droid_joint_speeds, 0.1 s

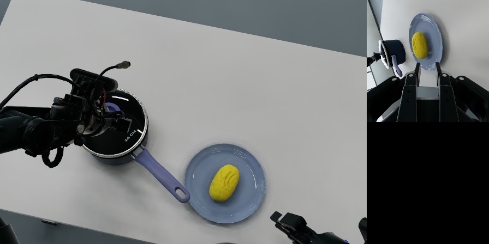R joints 64 -51 -36 114 -22 -17 19, 271 -132 113, 43 65 -63, -35 -52 -78, 28. L joints -97 40 41 -92 39 -11 20, 421 279 139, 37 -5 -93, -13 -99 0, 60. Camera 78 39 1182, 33 7 -94, 20 -98 0

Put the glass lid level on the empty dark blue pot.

[0.00, 0.00, 0.00, 0.00, 0.00, 0.00, 0.00, 0.68, 0.06, -0.04, 0.00, 0.05, 0.02, 0.03, -0.03, 0.78]
